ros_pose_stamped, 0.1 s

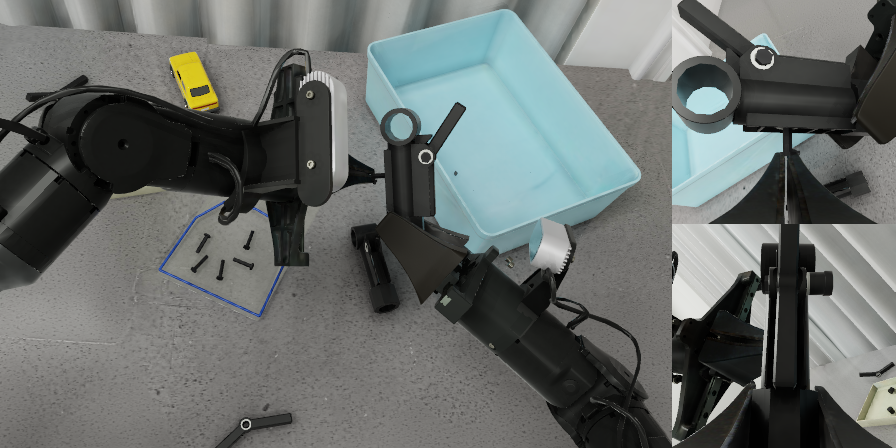R 268 -115 251, 61 77 20, 64 -32 -70, 30. L 307 -70 274, 27 -81 -52, -90 -2 -44, 0. Camera 0 -3 714, 50 -10 -86, -2 -99 11
right_pose: {position: {x: 0.2683, y: -0.1149, z: 0.2514}, orientation: {x: -0.631, y: -0.032, z: -0.511, w: 0.583}}
right_gripper: {position: 0.0298}
left_pose: {position: {x: 0.3071, y: -0.0695, z: 0.2737}, orientation: {x: 0.549, y: -0.679, z: 0.458, w: 0.168}}
left_gripper: {position: 0.0000}

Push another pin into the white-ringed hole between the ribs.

right_pose: {position: {x: 0.2691, y: -0.1167, z: 0.2524}, orientation: {x: -0.630, y: -0.035, z: -0.511, w: 0.584}}
right_gripper: {position: 0.0000}
left_pose: {position: {x: 0.3076, y: -0.0712, z: 0.2716}, orientation: {x: 0.550, y: -0.680, z: 0.455, w: 0.169}}
